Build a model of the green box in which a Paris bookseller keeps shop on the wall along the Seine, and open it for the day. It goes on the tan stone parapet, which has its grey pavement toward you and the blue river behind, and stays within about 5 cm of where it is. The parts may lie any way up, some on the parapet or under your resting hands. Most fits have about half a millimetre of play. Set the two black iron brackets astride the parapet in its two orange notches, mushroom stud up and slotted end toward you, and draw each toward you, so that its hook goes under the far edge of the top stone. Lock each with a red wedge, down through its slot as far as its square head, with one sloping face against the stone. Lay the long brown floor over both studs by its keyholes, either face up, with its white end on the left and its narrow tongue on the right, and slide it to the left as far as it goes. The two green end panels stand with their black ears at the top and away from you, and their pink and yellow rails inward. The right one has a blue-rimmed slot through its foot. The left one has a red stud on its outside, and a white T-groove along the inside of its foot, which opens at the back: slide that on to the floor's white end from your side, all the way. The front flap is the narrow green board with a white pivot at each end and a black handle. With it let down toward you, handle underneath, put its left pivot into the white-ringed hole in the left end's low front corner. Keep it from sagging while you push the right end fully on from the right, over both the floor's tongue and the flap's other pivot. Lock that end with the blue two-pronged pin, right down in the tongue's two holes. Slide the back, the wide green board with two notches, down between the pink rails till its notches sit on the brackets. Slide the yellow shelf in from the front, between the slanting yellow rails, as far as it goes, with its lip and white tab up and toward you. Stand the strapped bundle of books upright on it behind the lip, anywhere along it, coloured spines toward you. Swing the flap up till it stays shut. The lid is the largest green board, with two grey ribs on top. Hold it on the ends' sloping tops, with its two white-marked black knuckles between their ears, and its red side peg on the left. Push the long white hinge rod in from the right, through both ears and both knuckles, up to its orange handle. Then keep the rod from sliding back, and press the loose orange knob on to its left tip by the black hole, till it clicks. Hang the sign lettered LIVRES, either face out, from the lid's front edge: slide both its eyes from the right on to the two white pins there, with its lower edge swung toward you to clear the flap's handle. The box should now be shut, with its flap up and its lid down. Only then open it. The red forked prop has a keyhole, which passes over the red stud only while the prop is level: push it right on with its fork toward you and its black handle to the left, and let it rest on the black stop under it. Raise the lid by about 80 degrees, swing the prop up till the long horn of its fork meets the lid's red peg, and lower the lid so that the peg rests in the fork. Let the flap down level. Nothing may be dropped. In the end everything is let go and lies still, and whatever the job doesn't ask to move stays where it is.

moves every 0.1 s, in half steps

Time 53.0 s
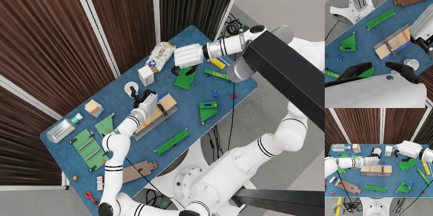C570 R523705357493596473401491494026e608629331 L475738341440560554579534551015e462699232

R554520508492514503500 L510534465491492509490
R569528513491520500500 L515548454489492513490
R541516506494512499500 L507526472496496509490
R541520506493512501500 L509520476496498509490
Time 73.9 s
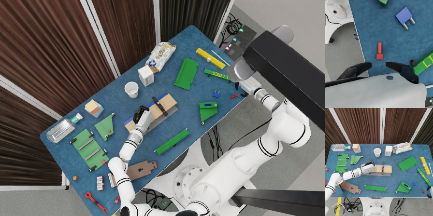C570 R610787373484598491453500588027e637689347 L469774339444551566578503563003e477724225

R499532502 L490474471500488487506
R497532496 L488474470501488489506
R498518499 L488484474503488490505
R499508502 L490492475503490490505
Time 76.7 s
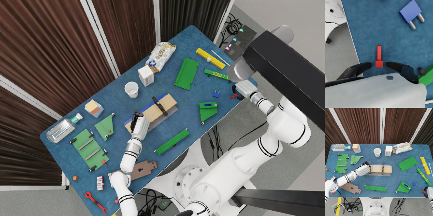C570 R609798373483598492453500588027e636699345 L466769327443559558566490575004e479725208

R500506500
R500504500
R500506500
R500506500
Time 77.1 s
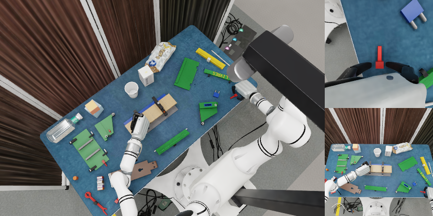C570 R609799373484598492453500588027e636700345 L466769327443559558566490575004e479725208

R500506500
R500506500
R500504500
R500500500
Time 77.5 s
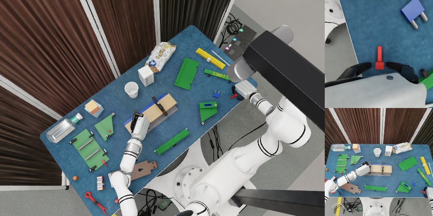C570 R609800373483598492454500589028e636701344 L466769327443559558566490575004e479725208

hold
R500498500
R501496498
hold
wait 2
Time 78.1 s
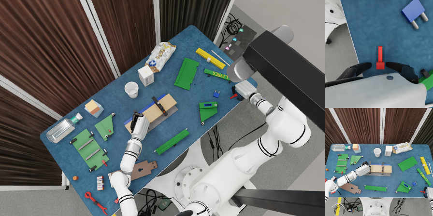C570 R609800373483598491454500589028e636700344 L466769327443559558566490575004e479725208

R498496504501498498488
R497492505501498498488
R498496504500498500490
R499502502
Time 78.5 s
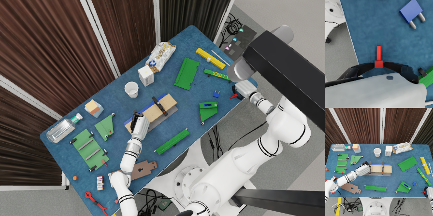C570 R609799374484598492453500588017e636699345 L466769327443559558566490575004e479725208

R498502499500498500486
R499502497500500500488
R499502497498500499492
R500500500498500499492
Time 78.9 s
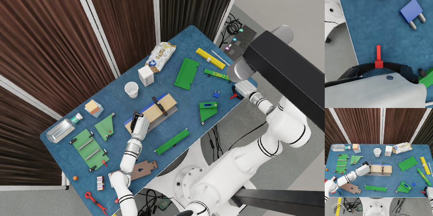C570 R608799374484598492453500588014e636700345 L466769327443559558565490575004e479725208

R500500500500500500492
hold
hold
hold
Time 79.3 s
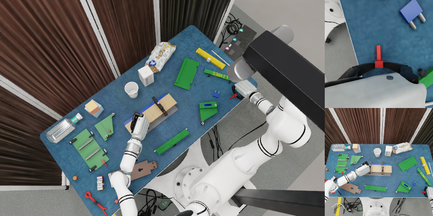C570 R608799374484598492453500588014e636700345 L466769327443559558565490575004e479725208

hold
R500494500 L498502490500496496505
R500486500 L495502482500492491505
R500466500 L491504463501484483507
R497450501 L490506446501478479506
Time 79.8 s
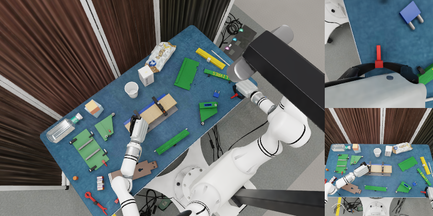C570 R609795373484598491453500588014e637696346 L464769322444563554558484580007e482726203

R496458503 L488510441502476477508
R497472501 L491506449501478479506
R497482501 L494506457502482481505
R498488504 L498502477500492491500
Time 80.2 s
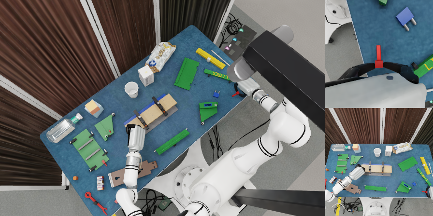C570 R609790373484598491453500588014e637691347 L462770312446570547544476587011e490728194

R497494501 L498504481499494493506
L498500481502492492506
L495506478500490491500
L499504484500494491500
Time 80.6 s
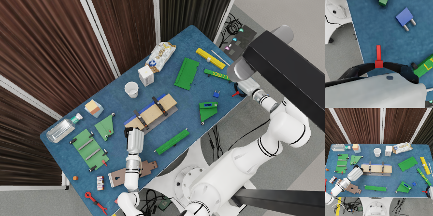C570 R609789373484598491453500588014e637691347 L461770309447573544538473589014e492728191

L501502485501494494500
L499502484501494494500
L500502487501494494500
L499502488501496494500
